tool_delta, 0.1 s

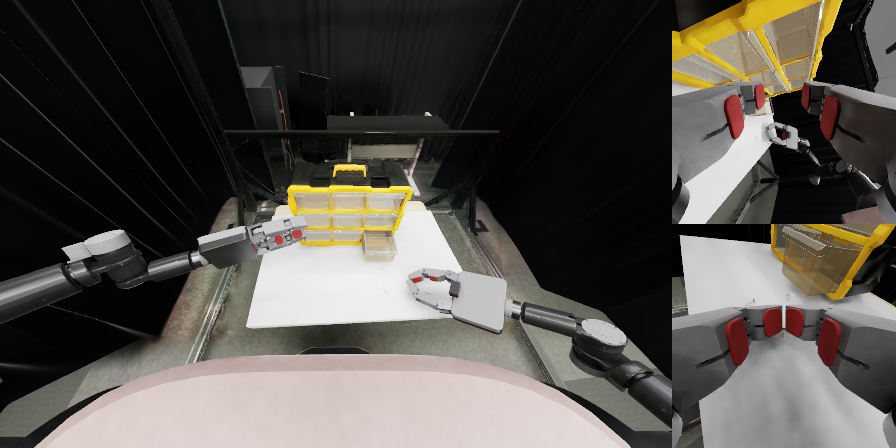R 263 646 295, -73 47 50, 50 -14 86, 5. L -102 452 380, 89 9 44, 21 -95 -24, 61. Base. Camera 675, 0 75 66, 100 0 0

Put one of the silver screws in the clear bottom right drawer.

R501499501499505502499 L500500500500500500499 B500500500
